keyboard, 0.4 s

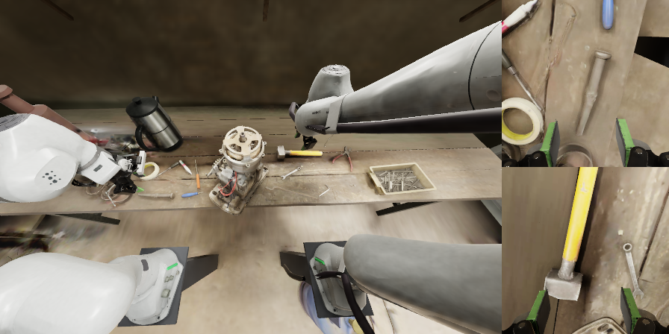R 246 544 447, 5 100 7, 25 5 -97, 73. L -452 533 230, 7 100 6, 24 5 -97, 59. Camera 697, 0 87 50, 100 0 0

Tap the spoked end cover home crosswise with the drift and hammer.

R> a10 f17 w12 k1 e6 j1 x5 L> a1 f17 s2 k2 e6 j2 x5
